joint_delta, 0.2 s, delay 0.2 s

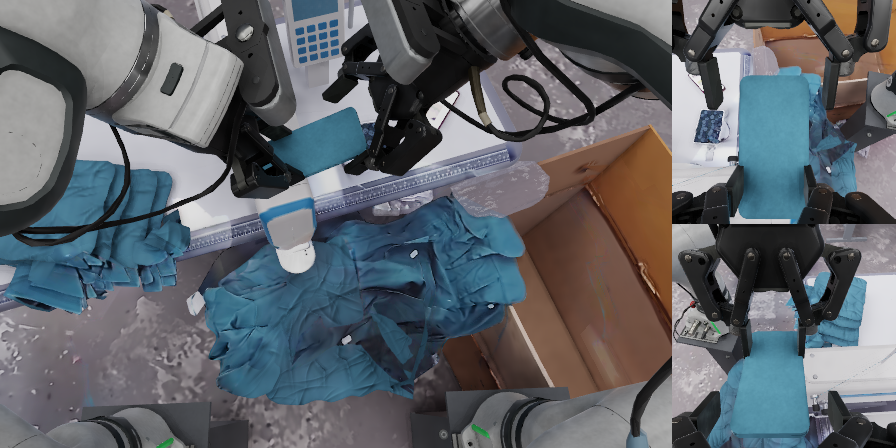R joints 21 -30 0 -128 41 102 -89, 333 -30 497, -13 63 -76, 98 21 0, 89. L joints -32 -39 -1 -137 -24 118 52, 318 26 481, 11 -49 -86, -98 -21 0, 52. Camera 66 -11 926, 36 -3 -93, -4 -100 1

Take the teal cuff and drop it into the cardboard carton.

R499496501498499499501446 L499500500497500500500459
